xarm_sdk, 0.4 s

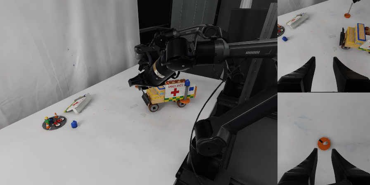R 500 -124 139, 49 1 -87, 3 -100 1, 26. L 239 253 239, 63 -36 -68, -49 -87 1, 35. Camera -47 715 497, 50 -73 -47, -83 -56 0
right.set_servo_cartesian([500.2, -123.6, 139.3, 179.7, -29.6, 1.9])
right.set_gripper_position(221)
left.set_servo_cartesian([239.1, 253.4, 239.4, 179.3, -46.8, -28.8])
left.set_gripper_position(298)

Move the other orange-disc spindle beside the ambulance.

right.set_servo_cartesian([508.8, -127.1, 130.6, 180.0, -30.2, 0.7])
right.set_gripper_position(225)
left.set_servo_cartesian([239.3, 253.2, 239.6, 179.3, -46.9, -28.8])
left.set_gripper_position(305)
